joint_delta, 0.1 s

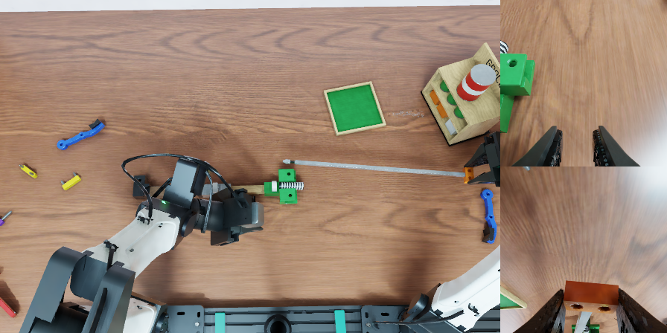R joints -34 117 87 -77 -20 49, 288 -386 89, -2 43 -90, -100 -4 1, 32. L joints -20 85 27 -8 50 58, 197 49 65, 1 -81 -59, -100 -2 2, 18. Camera 22 31 905, 33 3 -94, 0 -100 -4

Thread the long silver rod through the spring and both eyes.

R420624664444536360468 L500500500500500500499
